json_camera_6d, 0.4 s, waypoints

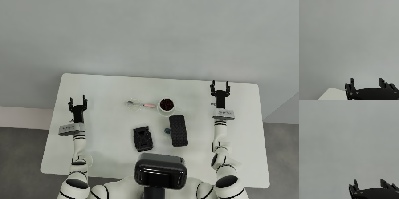R 362 -81 1295, 8 -94 33, 100 9 1, 62. L -375 -2 1314, -16 -91 39, 97 -21 -9, 62. Camera 1367, -1 -40 -92
{"right": {"position": [0.362, -0.081, 1.295], "rotation": [0.037, -0.333, -0.942, 0.996, 0.091, 0.006], "gripper": 0.062}, "left": {"position": [-0.375, -0.002, 1.314], "rotation": [-0.162, -0.369, -0.915, 0.974, -0.209, -0.088], "gripper": 0.062}}

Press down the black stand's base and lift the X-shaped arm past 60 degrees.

{"right": {"position": [0.327, -0.028, 1.272], "rotation": [0.264, -0.470, -0.842, 0.963, 0.183, 0.199], "gripper": 0.033}, "left": {"position": [-0.301, -0.003, 1.326], "rotation": [-0.353, -0.398, -0.847, 0.935, -0.185, -0.302], "gripper": 0.007}}
